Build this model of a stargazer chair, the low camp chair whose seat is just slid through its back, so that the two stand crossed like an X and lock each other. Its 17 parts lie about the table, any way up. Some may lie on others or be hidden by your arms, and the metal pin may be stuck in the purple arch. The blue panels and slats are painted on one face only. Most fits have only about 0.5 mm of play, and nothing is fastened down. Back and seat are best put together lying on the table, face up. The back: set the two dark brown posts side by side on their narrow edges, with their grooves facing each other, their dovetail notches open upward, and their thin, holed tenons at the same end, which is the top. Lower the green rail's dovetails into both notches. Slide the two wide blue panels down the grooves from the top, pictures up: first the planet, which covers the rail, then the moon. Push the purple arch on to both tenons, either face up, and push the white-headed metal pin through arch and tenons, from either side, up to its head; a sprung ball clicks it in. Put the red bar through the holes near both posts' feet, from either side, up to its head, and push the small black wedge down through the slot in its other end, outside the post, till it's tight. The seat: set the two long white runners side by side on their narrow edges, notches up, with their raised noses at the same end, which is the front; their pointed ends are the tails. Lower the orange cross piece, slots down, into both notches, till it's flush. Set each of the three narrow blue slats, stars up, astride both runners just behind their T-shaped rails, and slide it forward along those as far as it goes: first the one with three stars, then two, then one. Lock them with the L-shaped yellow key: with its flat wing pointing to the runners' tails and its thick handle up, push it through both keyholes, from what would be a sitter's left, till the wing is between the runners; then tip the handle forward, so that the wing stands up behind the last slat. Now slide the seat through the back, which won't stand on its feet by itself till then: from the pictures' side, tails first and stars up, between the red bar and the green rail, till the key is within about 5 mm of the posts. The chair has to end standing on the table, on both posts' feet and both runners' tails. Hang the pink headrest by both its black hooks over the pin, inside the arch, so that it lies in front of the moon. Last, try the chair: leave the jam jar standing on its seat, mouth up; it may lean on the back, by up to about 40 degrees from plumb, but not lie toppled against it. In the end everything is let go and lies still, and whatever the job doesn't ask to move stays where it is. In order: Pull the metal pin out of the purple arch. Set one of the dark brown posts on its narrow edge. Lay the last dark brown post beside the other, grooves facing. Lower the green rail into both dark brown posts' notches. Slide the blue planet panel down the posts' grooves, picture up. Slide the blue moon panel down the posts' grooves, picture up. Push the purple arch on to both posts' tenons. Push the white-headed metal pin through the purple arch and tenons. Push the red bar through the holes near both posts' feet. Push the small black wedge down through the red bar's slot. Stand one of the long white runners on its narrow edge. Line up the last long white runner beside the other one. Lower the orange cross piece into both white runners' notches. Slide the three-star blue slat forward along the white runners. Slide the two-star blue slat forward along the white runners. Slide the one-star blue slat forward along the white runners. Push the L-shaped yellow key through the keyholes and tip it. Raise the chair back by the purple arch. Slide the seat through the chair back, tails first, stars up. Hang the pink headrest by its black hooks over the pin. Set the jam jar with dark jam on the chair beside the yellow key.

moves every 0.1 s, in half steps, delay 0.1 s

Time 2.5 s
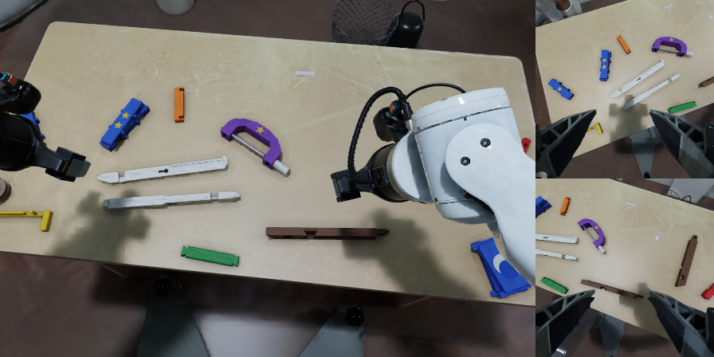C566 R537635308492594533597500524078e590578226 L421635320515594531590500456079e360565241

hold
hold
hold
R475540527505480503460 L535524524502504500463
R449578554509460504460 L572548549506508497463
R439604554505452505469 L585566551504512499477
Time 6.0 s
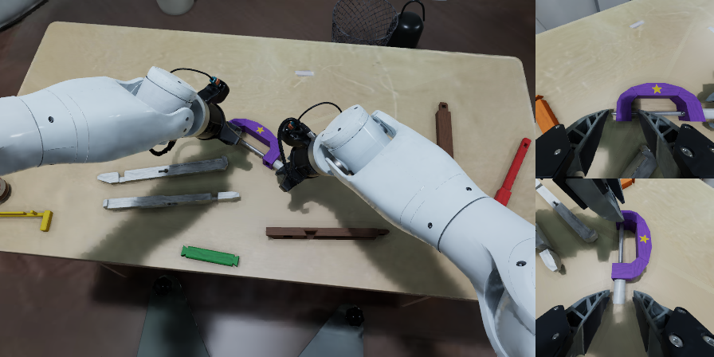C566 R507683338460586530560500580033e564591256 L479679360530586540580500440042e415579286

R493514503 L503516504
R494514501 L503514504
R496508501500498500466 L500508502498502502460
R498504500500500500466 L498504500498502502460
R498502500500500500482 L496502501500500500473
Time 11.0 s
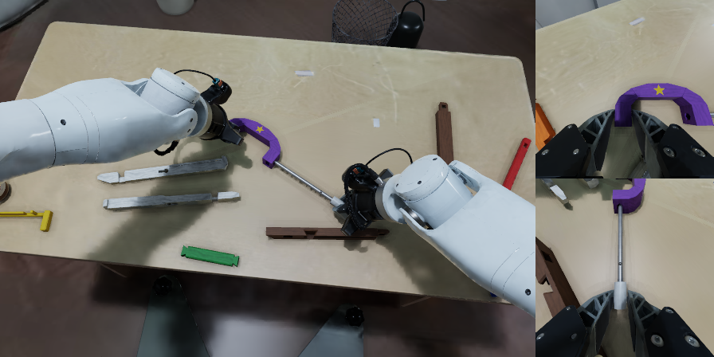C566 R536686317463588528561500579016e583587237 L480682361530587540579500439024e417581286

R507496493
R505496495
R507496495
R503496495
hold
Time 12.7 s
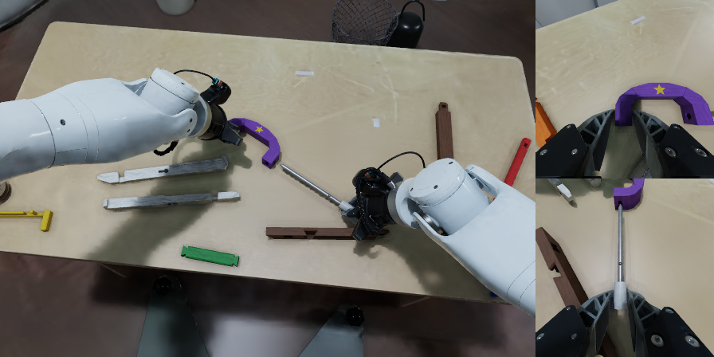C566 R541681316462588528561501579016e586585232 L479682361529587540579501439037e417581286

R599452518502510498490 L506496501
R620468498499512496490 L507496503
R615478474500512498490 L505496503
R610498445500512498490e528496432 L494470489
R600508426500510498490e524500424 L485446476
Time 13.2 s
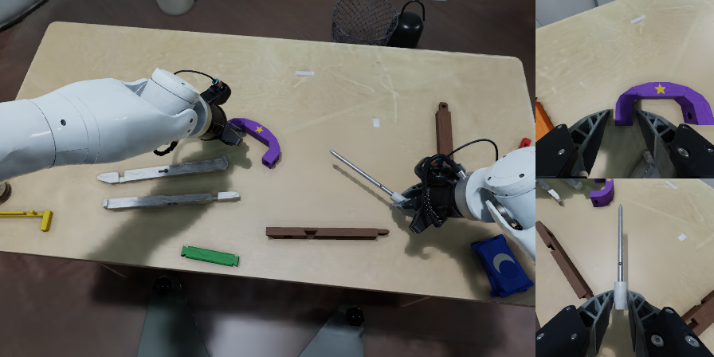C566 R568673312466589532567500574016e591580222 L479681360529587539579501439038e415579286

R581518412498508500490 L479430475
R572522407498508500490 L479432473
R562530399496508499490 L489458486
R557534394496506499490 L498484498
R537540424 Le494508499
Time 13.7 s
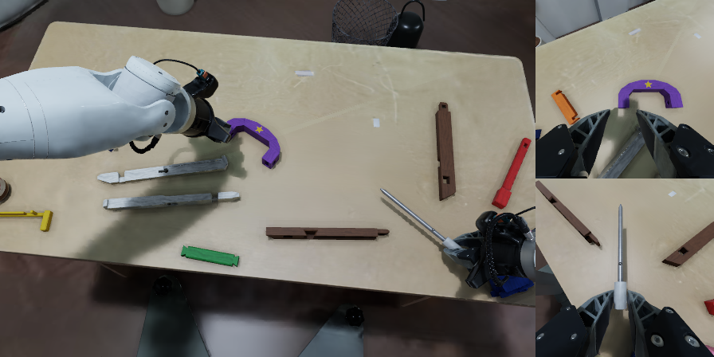C566 R586679288468589533572500570016e595579205 L475669355530587540579501439038e406571284

R522544455 Le494508499
R507526480
R504512491
hold
hold
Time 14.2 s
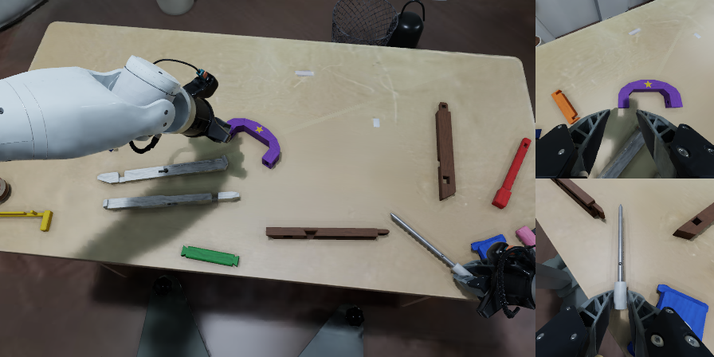C566 R589684283468589532572500569016e596579201 L475669355530587540579501439038e405572284

hold
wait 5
R502506498498504498490
R502510498497504494490
R499510496
R498504498498500498514
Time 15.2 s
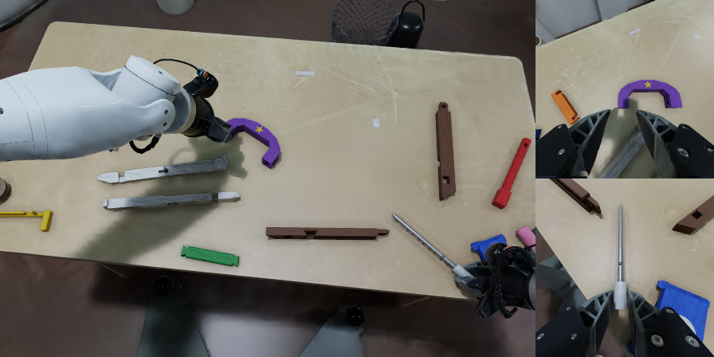C566 R590686283471590532574500568016e596579201 L475669355530587540579501439038e405572284

R500502498498500500514
R498500500500500500511
hold
hold
hold
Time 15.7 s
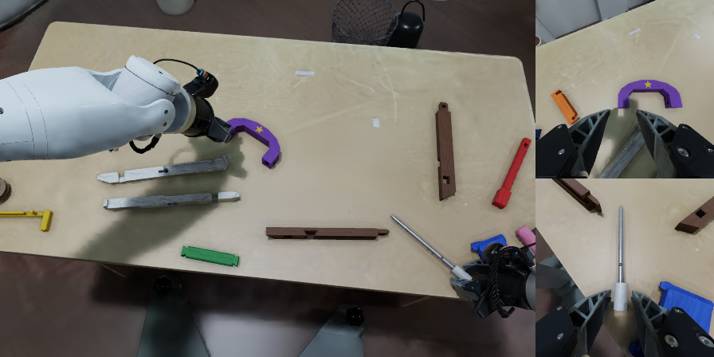C566 R589686282472591531574500568029e596578201 L475669355530587540579501439038e405572284

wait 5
R511472492
R519444482
R463448511498482490500
R399464537495464483500
R359474553493454483500
R367480549492456481500
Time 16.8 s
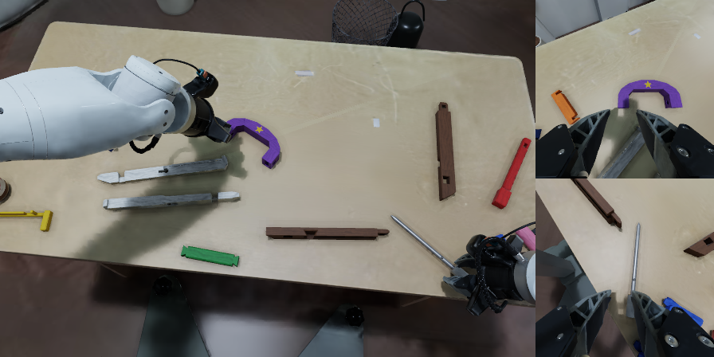C566 R576677285477595520559497581029e595577205 L475669355530587540579501439038e405572284

R367484549492456481500
R371484549492454479500
R370488547492454479500e462522613
R372492544492456479500e447522618
R368494545492458481500
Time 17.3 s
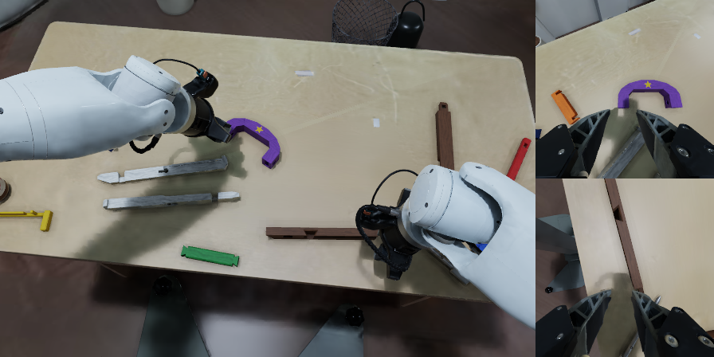C566 R543674296491600505521497598029e587580230 L475669355530587540579501439038e405572284

R372492546492456479500
R428496528496474489500
R484498511499494496500
R508502500
hold
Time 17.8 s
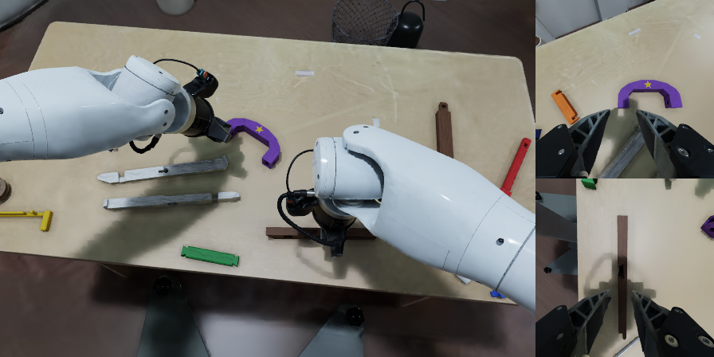C566 R527673302500600501502499600029e576581248 L475669355530587540579501439038e405572284

hold
hold
R500520502
R500536502
R500540498
R498524498
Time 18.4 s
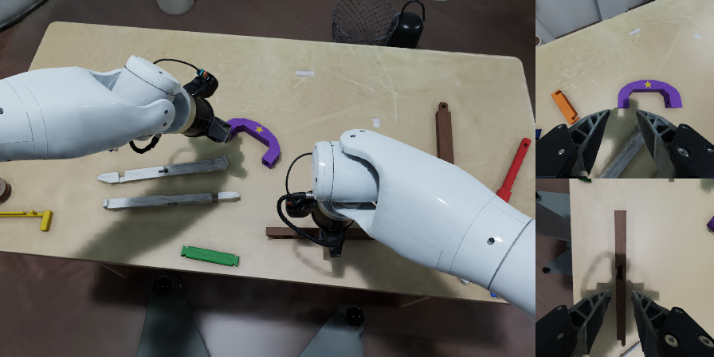C566 R527678302500600501502499600029e575583248 L475669355530587540579501439038e405572284

R500520500
R500520502
R500520500
R500512498
R500512498
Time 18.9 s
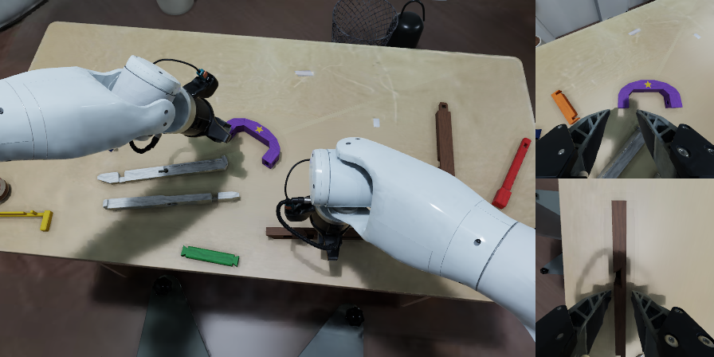C566 R527682302500600500502500600029e574586249 L475669355530587540579501439038e405572284

R500514500
R500516500
R500514500
R500510500500498500470
R500504500500498502470
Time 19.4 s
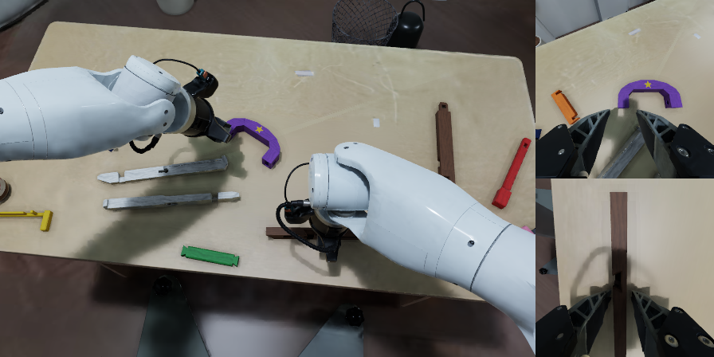C566 R527685302500600500502500600015e573587249 L475669355530587540579501439038e405572284

R500502500500500500484
R500502500500500500485
R500502500500500500485
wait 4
R500484500
R500466500
R500454502
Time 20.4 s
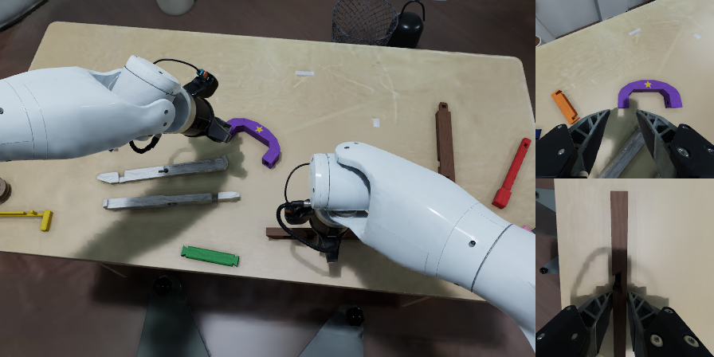C566 R527683302500600500502500600016e573586250 L475669355530587540579501439038e405572284

R498454502
R480472526500474500490
R464488547500450500490
R461496554502442500490
R465498553502442500490
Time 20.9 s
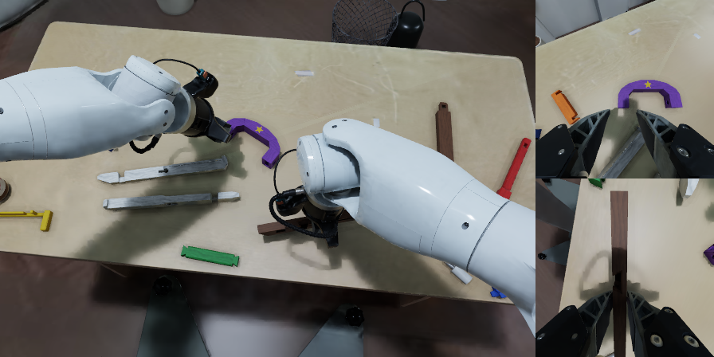C566 R521677309499600500471500596016e568581255 L475669355530587540579501439039e405572284

R463500554500444498490
R464500556500444498490
R472508544502456498490
R482516532502470498490
R491530516500484500490
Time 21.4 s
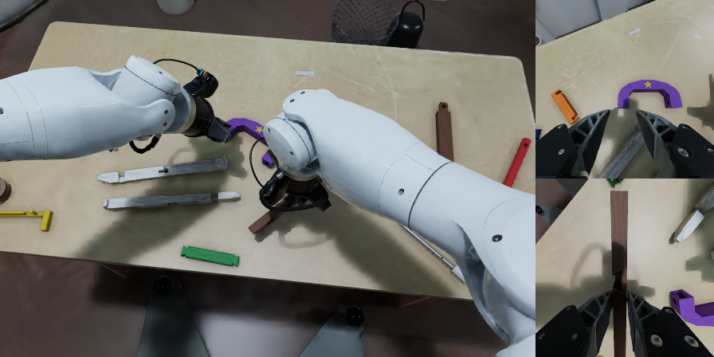C566 R512679320500600500432500573016e556582262 L475669355530587540579501439039e405572284

R499538506
R504526499
R500508498
hold
hold
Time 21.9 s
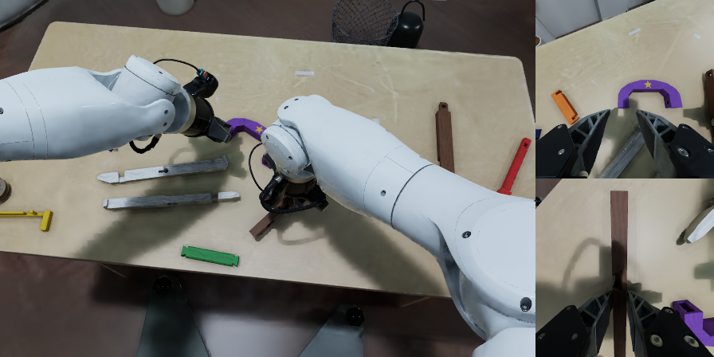C566 R512684321500600500431500572016e553584263 L475669355530587540579501439039e405572284

R498502502
R498506502
R500508500
R500510500
R500506500500500498514
R500502498498500498511
R500500500498500500508
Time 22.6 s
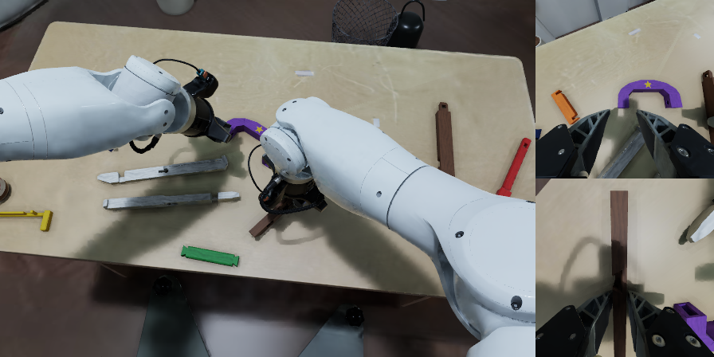C566 R512685321500600500431500572026e552585264 L475669355530587540579501439039e405572284

hold
hold
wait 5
R500480500
R500460500
R501448504
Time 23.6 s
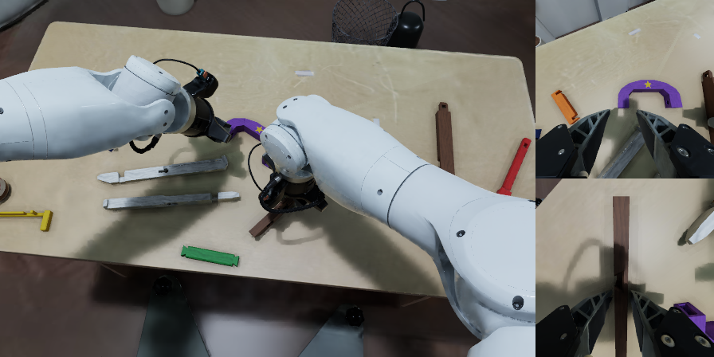C566 R512682321500600499431501572026e554583263 L475669355530587540579501439039e405572284

R500448502
R553460510506488497519
R605472519511476494519
R636488519513474493510
R631496516511472494500
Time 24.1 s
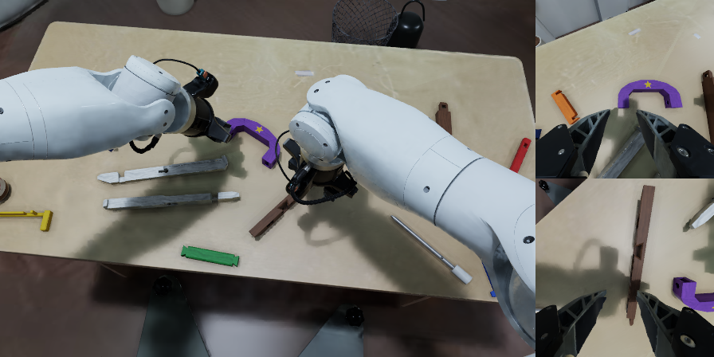C566 R529673324502600506421498561044e563577258 L475669355530587540579501439039e405572284

R633500514509472492500e557502457
R631500516509472494500e551506456
R629502516509474496500
R631500516511474494500
R633500516511474494500
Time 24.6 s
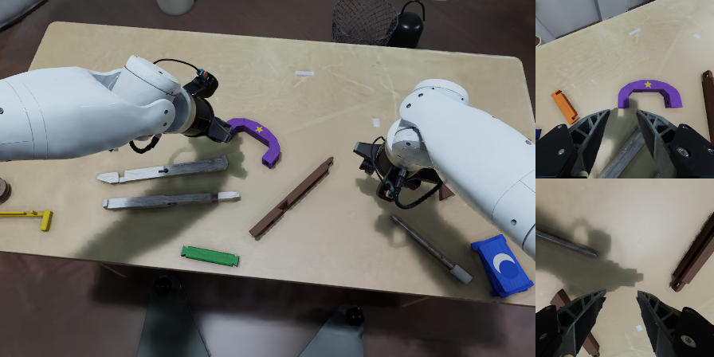C566 R562673329504599517407498536044e575577249 L475669355530587540579501439039e405572284

R635500515509474494500
R637500513509476492500
R637502513509476492500
R582502505505486495500
R530502496
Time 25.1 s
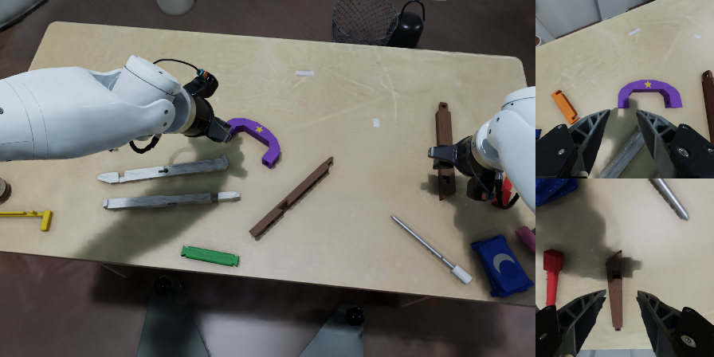C566 R593673333505597526401501515044e579578244 L475669355530587540579501439039e405572284

hold
hold
hold
R501520504
R500536508
R501540506
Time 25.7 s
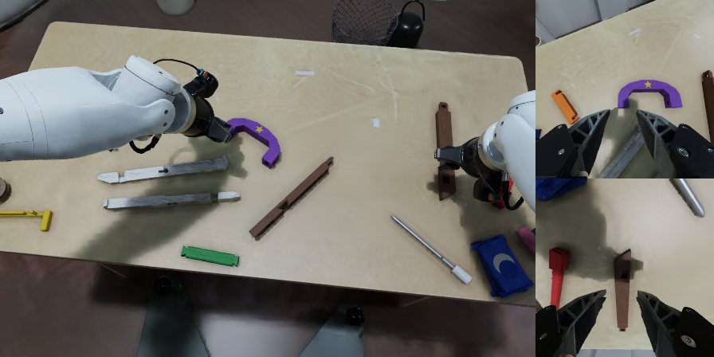C566 R592676335504596526401500514044e578579246 L475669355530587540579501439039e405572284

R503524504498500500500
R505520503
R505518503
R502520502
R502512502
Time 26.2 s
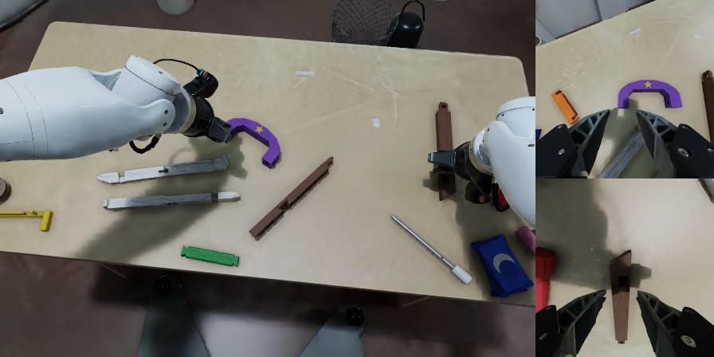C566 R592682336504597526401500514044e574583249 L475669355530587540579501439039e405572284

R502512502e486500513
R503512504e485502515
R507512503
R505512503
R502510500500500500460
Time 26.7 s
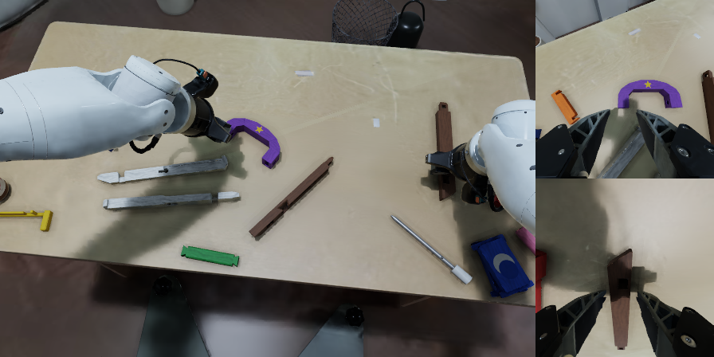C566 R592685337504597525401500514044e571585251 L475669355530587540579501439039e405572284

R502504500500500500460
R502500500500500500470
R502500500500500498473
R502500500500500500473
R500500498500500500473
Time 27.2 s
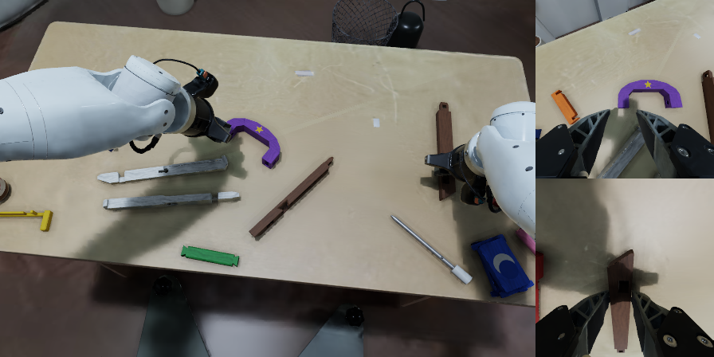C566 R592685337503597526401500514028e571585252 L475669355530587540579501439039e405572284

hold
hold
hold
hold
R500482500 L538472473490502488500
R500464500 L574442448479506473500
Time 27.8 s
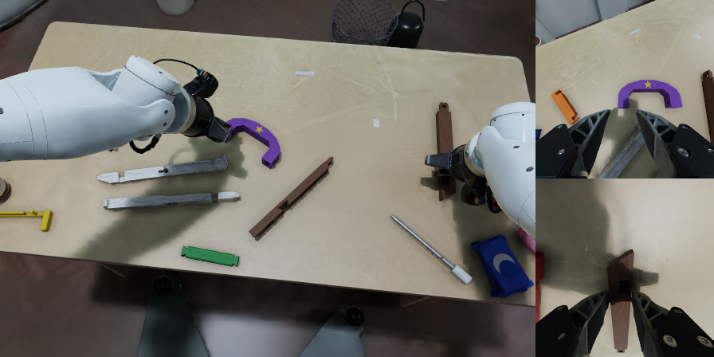C566 R593684336504597525401501514028e572584251 L477668353532587536579496439039e405571284

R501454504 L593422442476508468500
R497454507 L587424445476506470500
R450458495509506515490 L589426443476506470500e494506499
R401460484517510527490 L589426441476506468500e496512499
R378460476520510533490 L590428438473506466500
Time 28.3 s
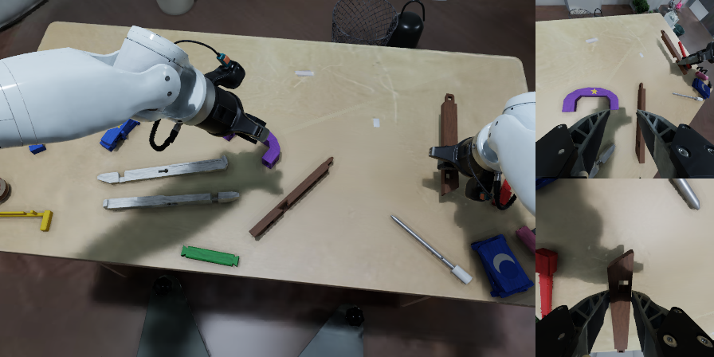C566 R585674334497595531402491519018e579578243 L501648337558580514569460440039e404570284

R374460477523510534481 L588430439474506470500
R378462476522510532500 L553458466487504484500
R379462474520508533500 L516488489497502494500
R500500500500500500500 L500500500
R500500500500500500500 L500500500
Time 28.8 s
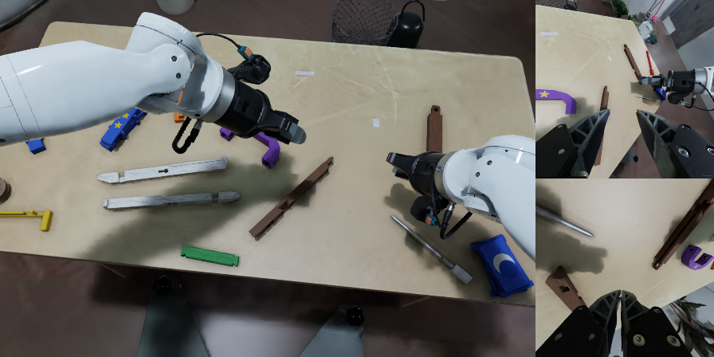C566 R562668329480588544408468523000e589575229 L512639329569572504561444444039e405570284

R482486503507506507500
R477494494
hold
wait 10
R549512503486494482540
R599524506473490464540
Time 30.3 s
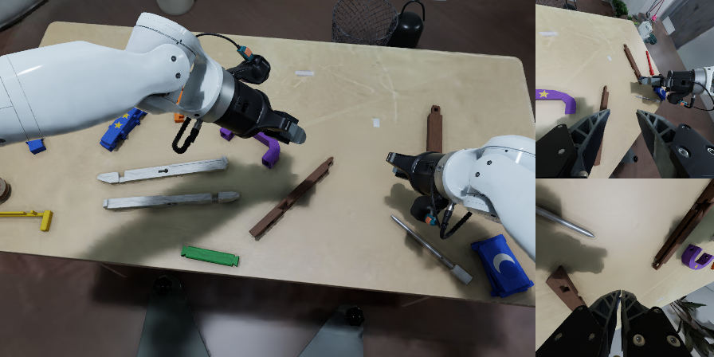C566 R563668329481589543408469523011e587575232 L512639329569572504561444444039e405570284

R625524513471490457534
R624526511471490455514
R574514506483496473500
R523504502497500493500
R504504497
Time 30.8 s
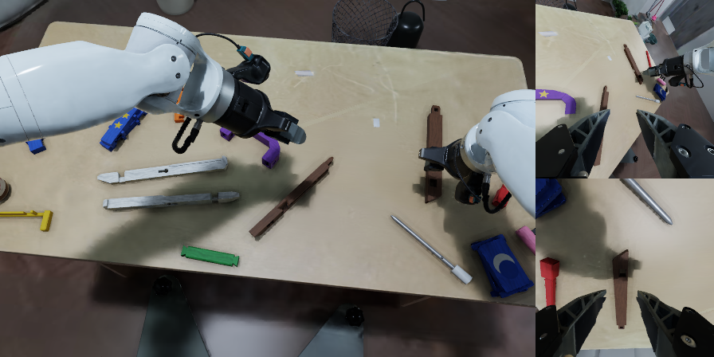C566 R585672332505596526402500520044e580575243 L512639329569572504561444444039e405570284

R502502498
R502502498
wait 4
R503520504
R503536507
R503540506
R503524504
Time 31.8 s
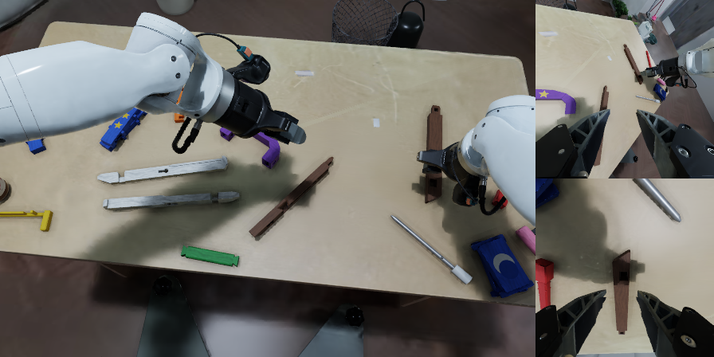C566 R585677333505597526402500519044e579577245 L512639329569572504561444444039e405570284

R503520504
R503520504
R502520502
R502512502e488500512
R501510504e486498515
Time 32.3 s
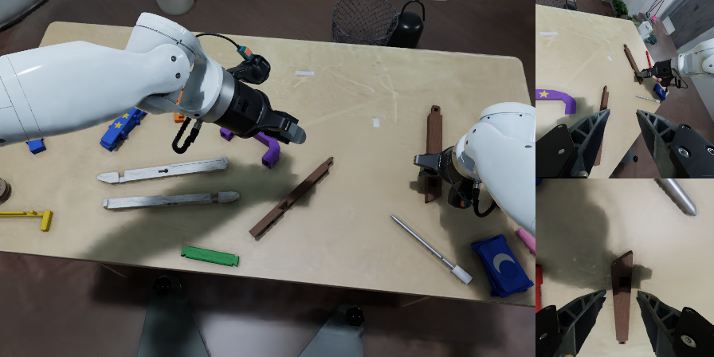C566 R585682333504597525402499520044e576580247 L512639329569572504561444444039e405570284

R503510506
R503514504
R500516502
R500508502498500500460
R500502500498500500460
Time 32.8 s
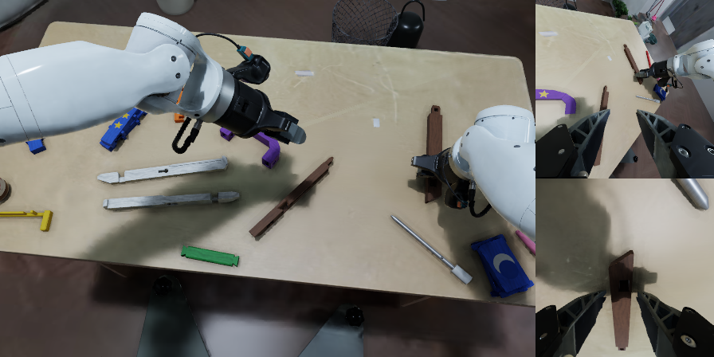C566 R585684334505597525402500519030e574581249 L512639329569572504561444444039e405570284

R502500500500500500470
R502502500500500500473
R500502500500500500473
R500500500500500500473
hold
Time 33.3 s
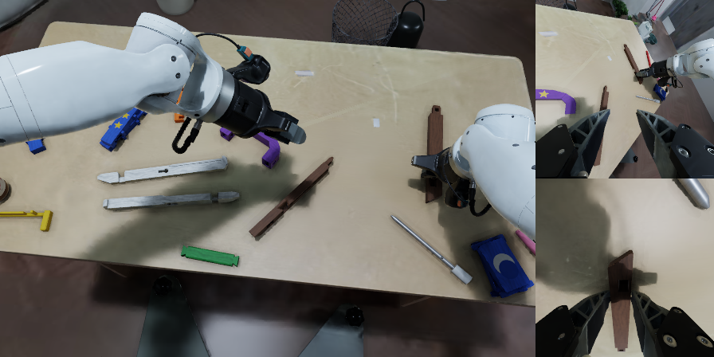C566 R586684335505597525402500519028e574580250 L512639329569572504561444444039e405570284

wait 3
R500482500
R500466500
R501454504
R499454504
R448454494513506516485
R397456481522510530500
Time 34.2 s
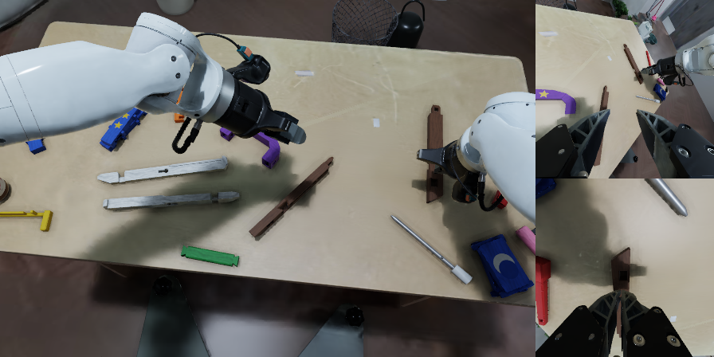C566 R583675334502596528403496522000e578576246 L512639329569572504561444444039e405570284

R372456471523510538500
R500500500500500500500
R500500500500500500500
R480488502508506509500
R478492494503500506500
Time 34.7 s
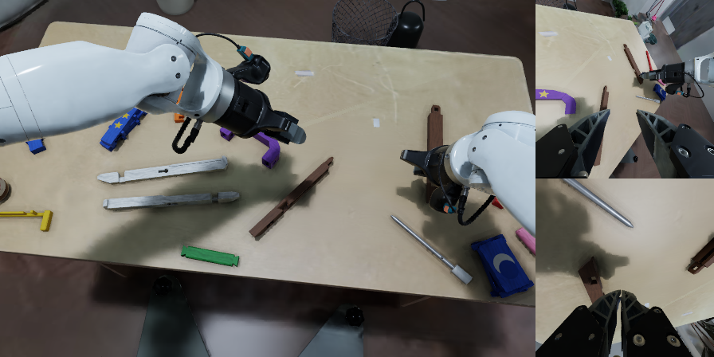C566 R570671330491593536405481525000e584573238 L512639329569572504561444444039e405570284

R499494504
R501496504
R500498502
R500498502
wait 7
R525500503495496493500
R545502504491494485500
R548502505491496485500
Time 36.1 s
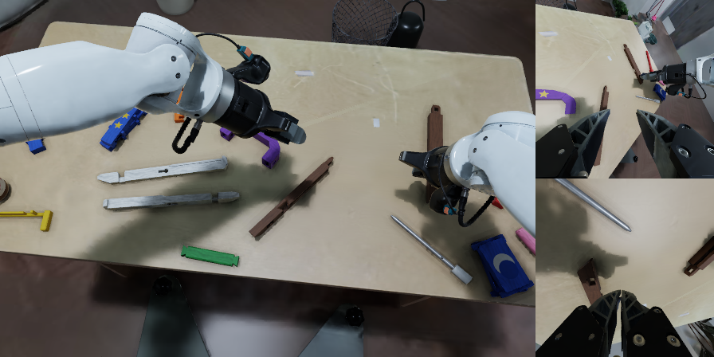C566 R574671331495594534404486523000e584573238 L512639329569572504561444444039e405570284

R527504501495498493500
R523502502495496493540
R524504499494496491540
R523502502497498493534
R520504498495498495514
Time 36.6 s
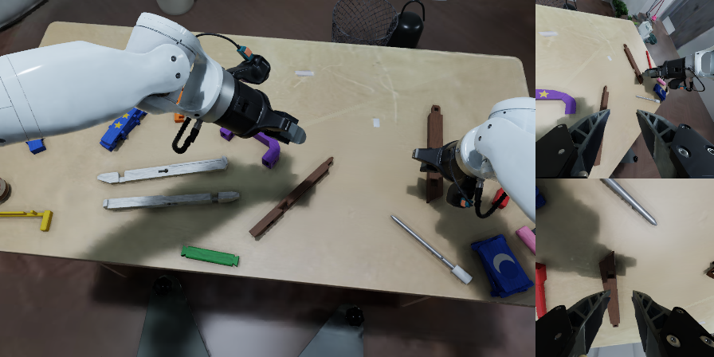C566 R581671332501596529402494521041e582573242 L512639329569572504561444444039e405570284

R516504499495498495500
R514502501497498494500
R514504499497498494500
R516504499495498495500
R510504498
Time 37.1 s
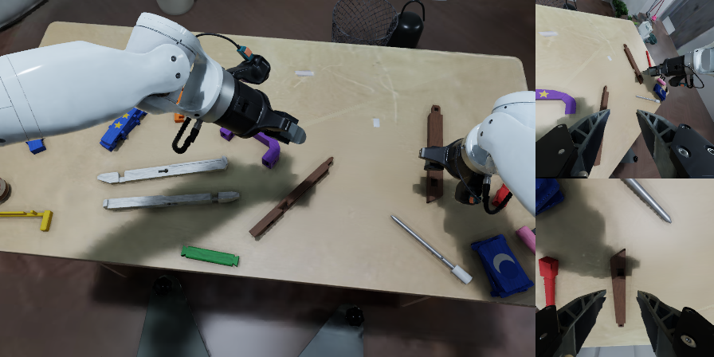C566 R585671332505596526402500519044e580573243 L512639329569572504561444444039e405570284

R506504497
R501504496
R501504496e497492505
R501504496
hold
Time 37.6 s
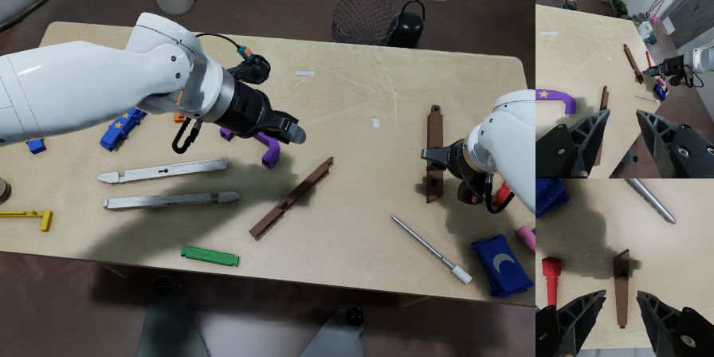C566 R586672332505596526402500519044e579573244 L512639329569572504561444444039e405570284

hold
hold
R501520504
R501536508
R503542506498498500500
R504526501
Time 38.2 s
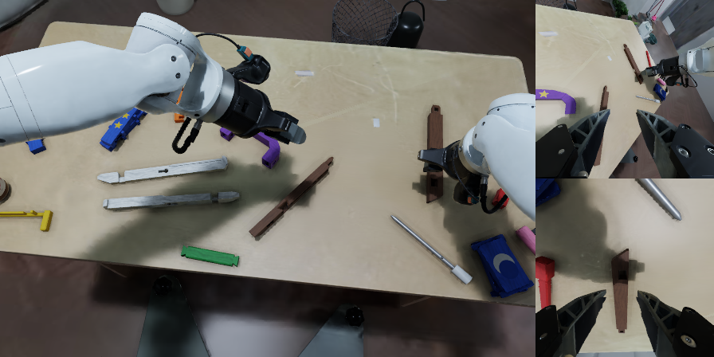C566 R585677333504597526402499518044e578575247 L512639329569572504561444444039e405570284

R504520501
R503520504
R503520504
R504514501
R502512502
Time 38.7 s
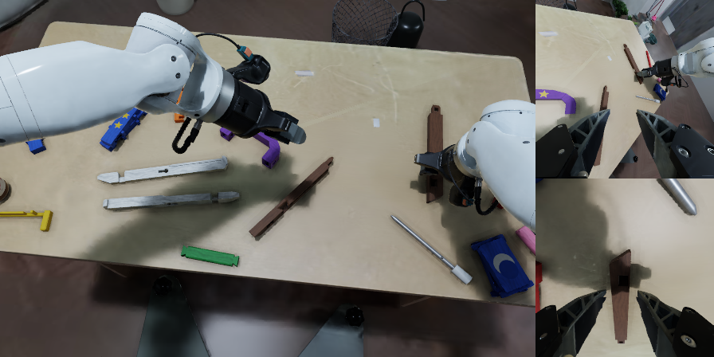C566 R586681334504597525402500518044e575578249 L512639329569572504561444444039e405570284

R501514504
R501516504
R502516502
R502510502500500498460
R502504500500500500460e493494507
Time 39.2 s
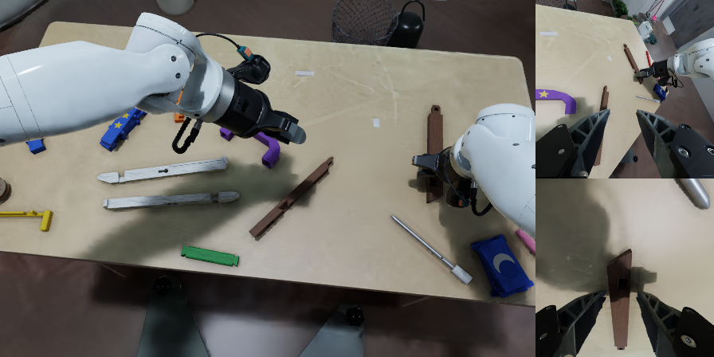C566 R586684335505597525402500518030e573580250 L512639329569572504561444444039e405570284

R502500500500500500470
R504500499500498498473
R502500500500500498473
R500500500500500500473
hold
